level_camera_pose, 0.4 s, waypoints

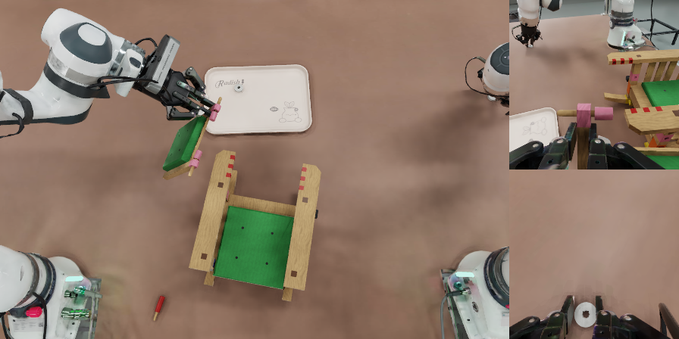R 669 1017 604, 43 87 26, 52 0 -86, 25. L -119 796 439, 80 55 -24, -29 1 -96, 14. Camera 1034, -2 94 35, 100 2 0
R667754401543587526552500414025 L470699360580555476471501404014

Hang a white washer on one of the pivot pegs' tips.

R665731400544585528566491426000 L470699360580555476471501404000
